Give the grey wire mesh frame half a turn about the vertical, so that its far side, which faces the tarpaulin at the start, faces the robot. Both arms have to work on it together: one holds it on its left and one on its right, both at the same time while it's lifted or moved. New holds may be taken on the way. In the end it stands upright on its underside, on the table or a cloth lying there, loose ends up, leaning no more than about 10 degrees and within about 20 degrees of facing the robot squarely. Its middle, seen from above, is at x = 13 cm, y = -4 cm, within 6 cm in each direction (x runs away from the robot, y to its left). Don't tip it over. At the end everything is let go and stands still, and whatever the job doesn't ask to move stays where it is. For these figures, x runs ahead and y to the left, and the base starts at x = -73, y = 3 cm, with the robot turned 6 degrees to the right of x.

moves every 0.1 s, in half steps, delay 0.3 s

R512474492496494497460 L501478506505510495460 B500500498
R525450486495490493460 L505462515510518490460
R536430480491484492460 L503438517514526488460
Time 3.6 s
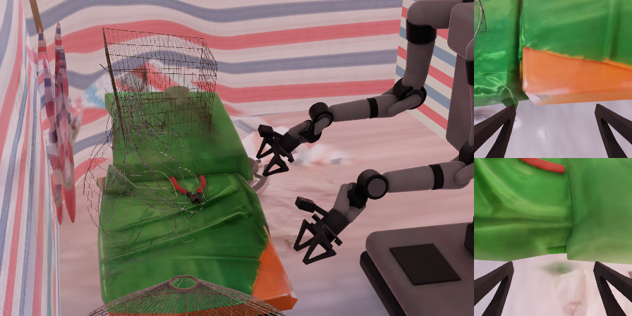C525 R521756767428570499481481596089e636698779 L540750631429565474484521597089e654697660

R545426475490480490473 L504432521517532485473
R551432478492480488489 L506432521515534482488
R548432482492482488500 L506434521515532482500
R546432480492482488500 L506438523515532482500
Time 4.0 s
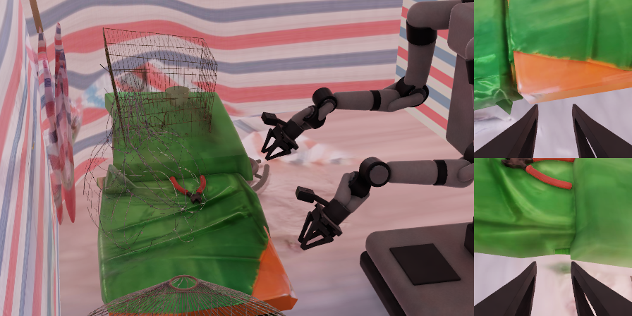C525 R526741761431572487470488595029e638698784 L541741635432573493501511599028e654693653

R545432477492482488500 L506438521515532484500
R545436475490482488500 L509438520515532484500
R543436477490480490500 L509440520515532482500
R543438477492480490500 L509444518517532483500
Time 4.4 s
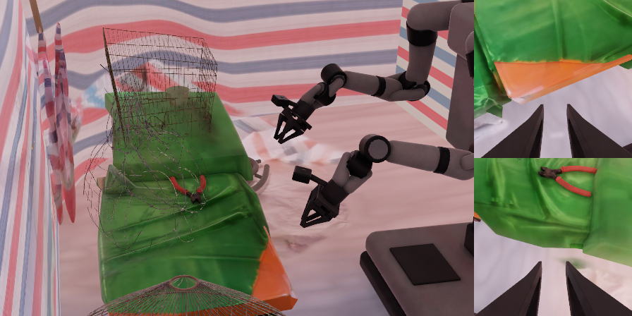C525 R535726756440575474457496590026e640695791 L542728640442580516525498597026e651683641

R543438477492482490500 L510448512516530480500
R543442473492482490500 L512452512516530480500
R541444475492480490500e483474529 L507448517517532485500
R543448475490480490500e482470531 L507450516517530485500
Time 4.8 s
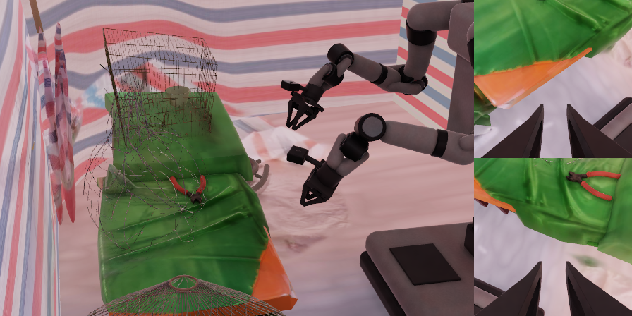C525 R544713750449577461445506583026e639692797 L543717645459583538545482587026e646669632

R540448483494482491500 L508454514515530482500
R540454479494482491500 L508456514515530484500
R541454475492482490500 L505456515515530484500
R536464482493484493500 L504464521515526486500
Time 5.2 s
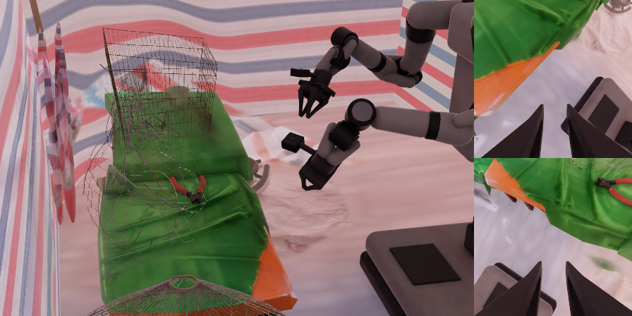C525 R552703744460577450436515575026e636688801 L545710649477581554559467574026e640656629

R526476492497488495500 L503472519512520490500
R522484492497492493500 L503482515510516492500
R522486490497492493500 L504488511508514491500e475464516
R508492501 L505492509503508494500e482464511
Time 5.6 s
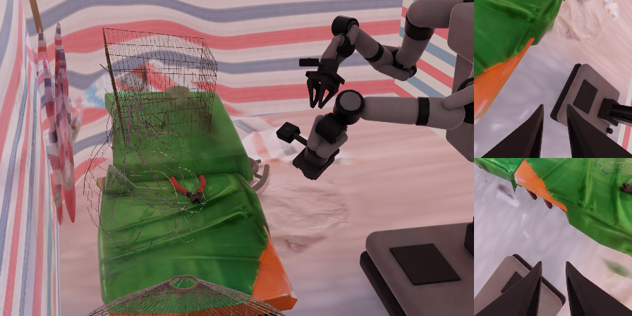C525 R559694739471575440428523565026e633683805 L546702652498576565569454556026e633646631

R508498501500498498500 L501484506505506497500
R511496498499496496500e498478520 L499484504505506497500
R513494498499496496500e497472526 L503492507505508493500
R506494501500496498500 L505492509505508495500e481476517
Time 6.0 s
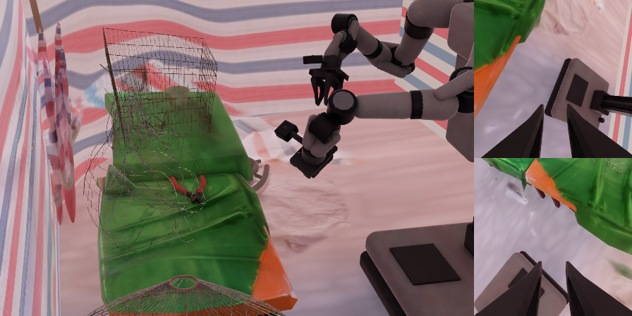C525 R563692737475574437425527561026e632681807 L547700654506574567571450549026e629641634

R509494497 L505492509505508495500e483472517
R507492497498496498500 L499486504505506497500
R504496499e501478518 L499490504
Re503480519 L502498502
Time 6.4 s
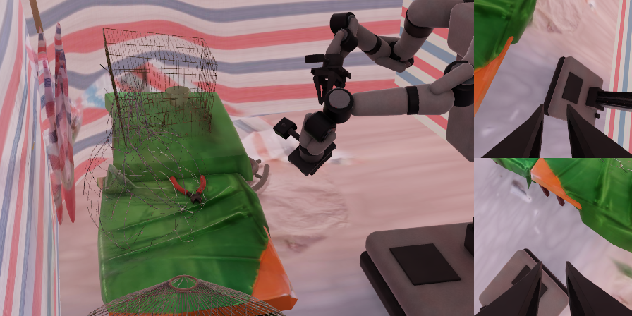C525 R565690736479574436424528559026e632677810 L548700655512572569571445544026e626638636

R499502506
R497502504
hold
hold
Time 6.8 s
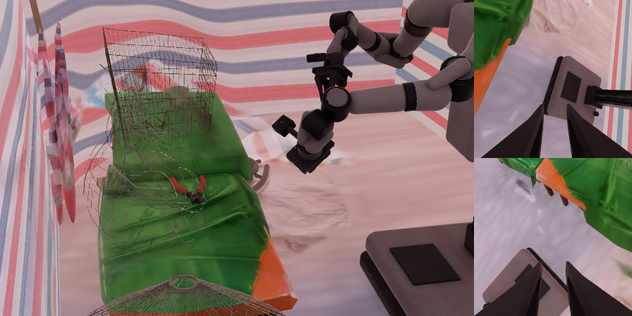C525 R566690735480574435423530557026e631675811 L547699655513571569572445543026e625637638

hold
B505500500
B510500500
B515499500
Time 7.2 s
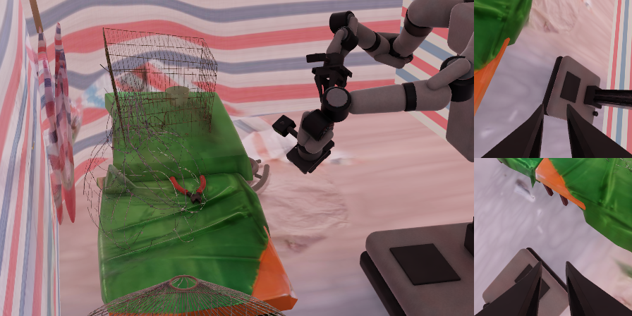C525 R566690736480574436424530557026e631675811 L547698655514571569572444542026e624637638

B518499500
B519499500
B519499500
B519498500
B519498500
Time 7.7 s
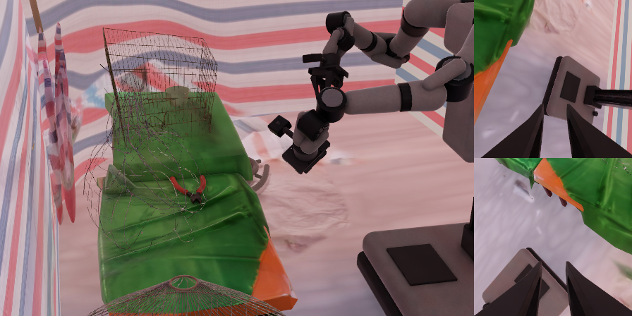C525 R562690735480574436424530557026e627675811 L544698654514571569572444542026e621637637

B519498500
B519498500
B519498500
B519498500
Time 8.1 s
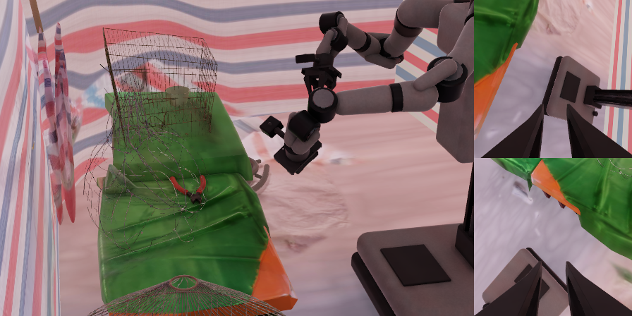C525 R557690734480574436424530557026e622675810 L539698654514571569572444542026e616637636

B520498500
B520498500
B520498500
B519498500
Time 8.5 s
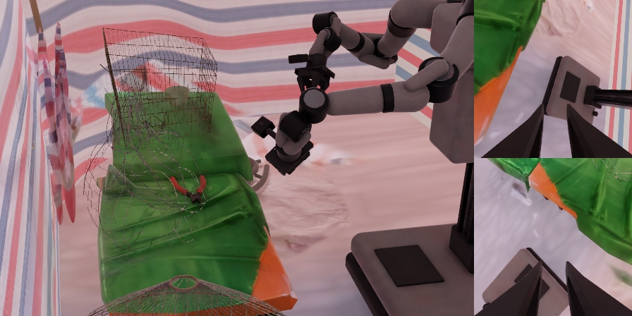C525 R552690734480574436424530557026e617675810 L534698653514571569572444542026e611637636

B519498500
B519498500
B519498500
B519498500
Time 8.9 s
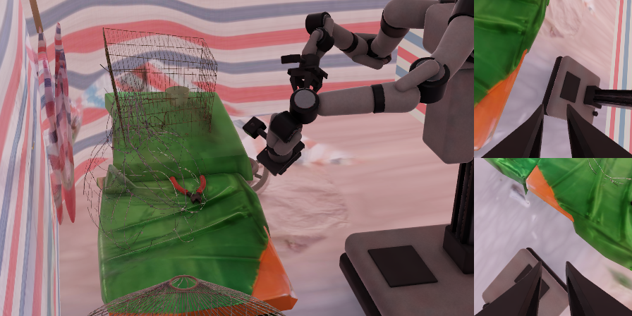C525 R547690733480574436424530557026e612675809 L529698652514571569572444542026e606637635

B519498500
B519498500
B520498500
B520498500
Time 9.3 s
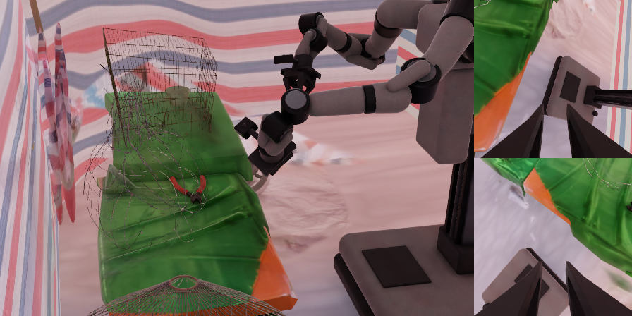C525 R542690733480574436424530557026e608675808 L524698652514571569572444542026e602637635

B520498500
B520498500
B519498500
B519498500
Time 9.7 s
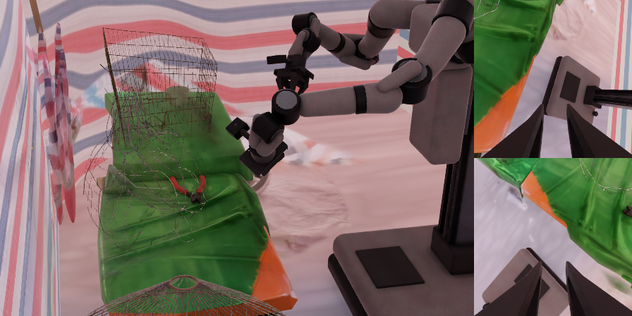C525 R536690732480574436424530557026e602675808 L518698651514571569572444542026e596637634

B519498500
B519498500
B519498500
B519498500
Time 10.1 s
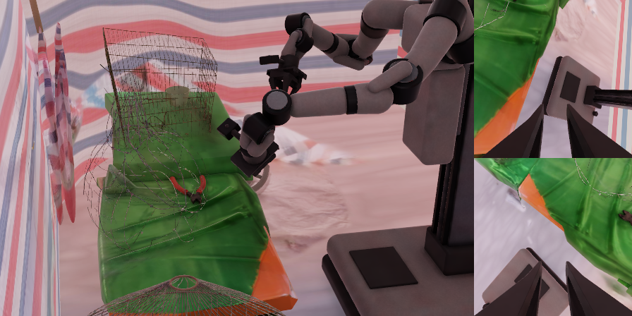C525 R531690731480574436424530557026e597675807 L513698651514571569572444542026e591637633

B519498500
B519498500
B520498500
B520498500
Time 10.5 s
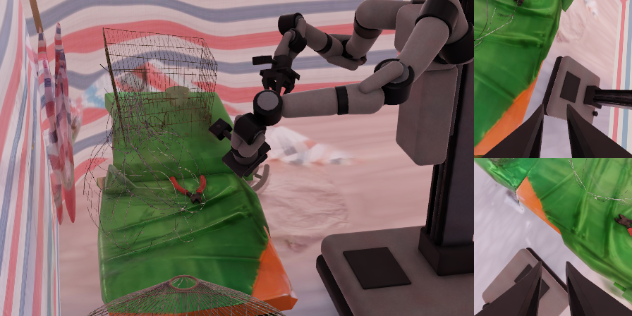C525 R526690731480574436424530557026e592675807 L508698650514571569572444542026e586637633

B520498500
B519498500
B519499500
B519499500
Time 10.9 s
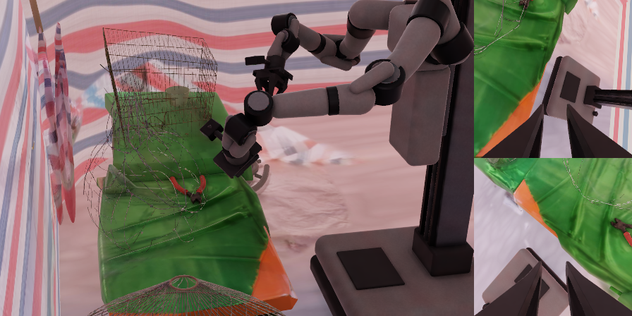C525 R521690730480574436424529557026e587675806 L503698649514571569572444542026e581637632

B519498500
B519498500
B519498500
B520498500
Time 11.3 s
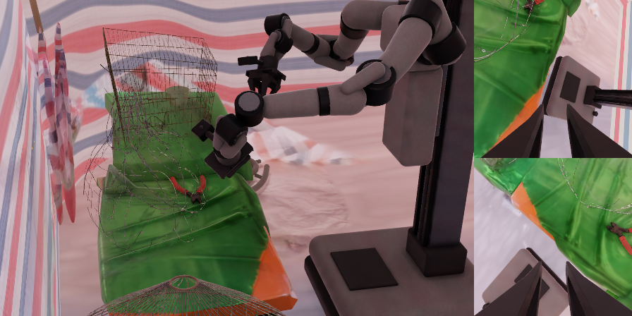C525 R516690729480574436424529557026e582675805 L498698649514571569572444542026e576637631

B520498500
B520498500
B519498500
B519498500
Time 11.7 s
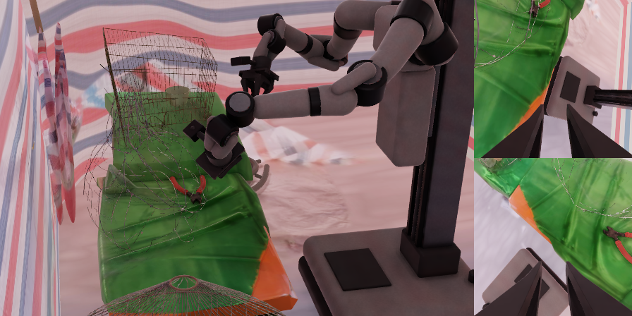C525 R512690729480574436424529557026e578675805 L494698648514571569572444542026e572637631

B519498500
B519498500
B519498500
B519498500
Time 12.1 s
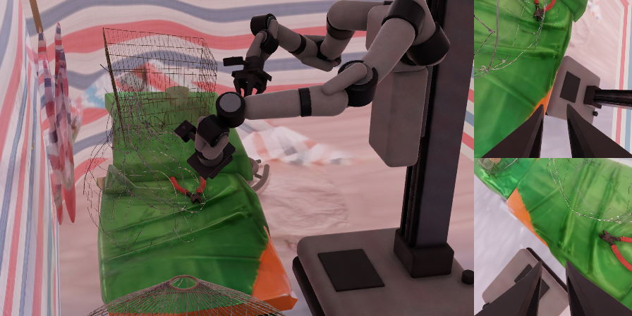C525 R506690728480574436424529557026e572675804 L488698648514571569572444542026e566637630

B520498500
B520498500
B520498500
B519498500
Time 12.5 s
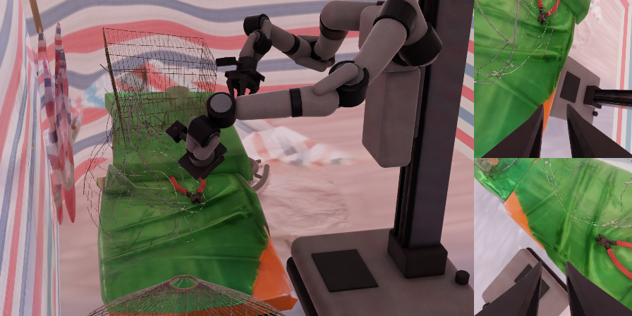C525 R501690728480574436424529557026e567675803 L483698647514571569572444542026e561637630

B519498500
B519498500
B519498500
B519498500
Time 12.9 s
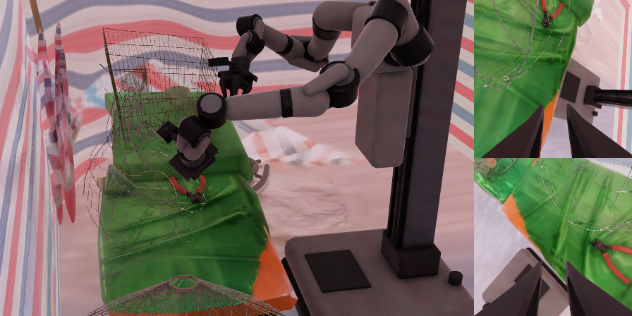C525 R496690727480574436424529557026e562675803 L478698646514571569572444542026e556637629

B519498500
B519498500
B520498500
B520498500
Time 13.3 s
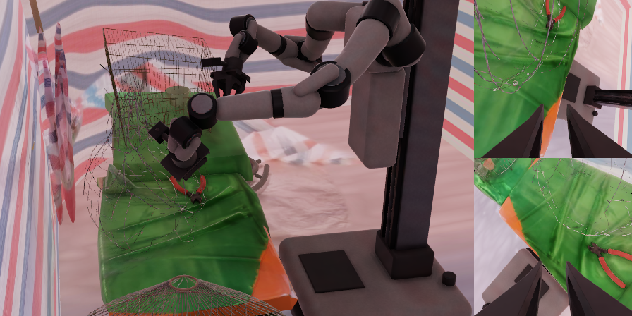C525 R491690726480574436424529557026e557675802 L473698646514571569572444542026e551637628

B520498500
B519498500
B519498500
B519499500
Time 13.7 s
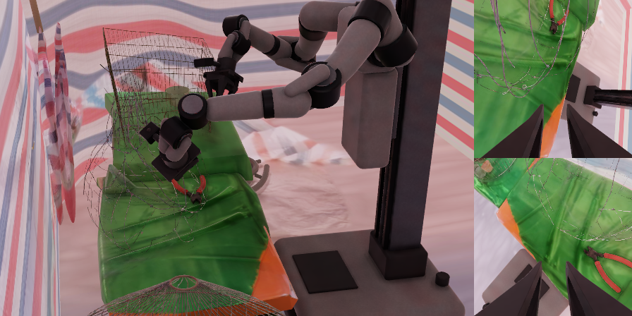C525 R486690726480574436424529557026e552675802 L468698645514571569572444542026e546637628

B519499500
B520498500
B520498500
B520498500
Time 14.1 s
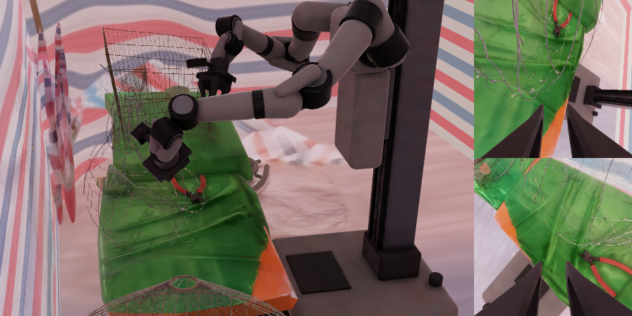C525 R481690725480574436424529557026e547675801 L463698644514571569572444542026e541637627

B519498500
B519498500
B519498500
B519498500
